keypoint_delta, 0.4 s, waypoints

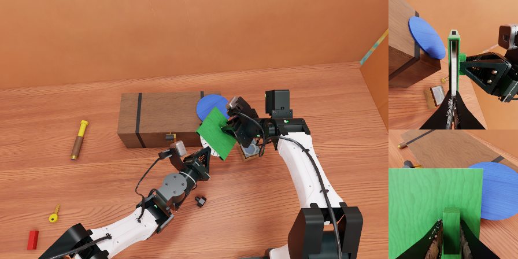R 92 716 349, -69 64 34, 54 14 83, 16. L 29 720 273, 54 15 83, 54 -82 -21, 4. Camera 909, -1 90 43, 100 1 0

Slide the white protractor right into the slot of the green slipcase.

R500500500509502513492498487 L499501497497503501502495499
